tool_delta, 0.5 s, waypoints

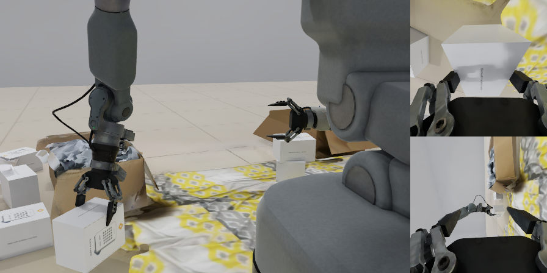R 203 243 1154, -99 0 -12, 0 100 1, 101. L -275 420 805, -15 94 -32, 91 0 -42, 88. Camera 554, 0 25 97, 100 0 0

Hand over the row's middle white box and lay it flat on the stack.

R500500500500500500501 L501511478500502499476
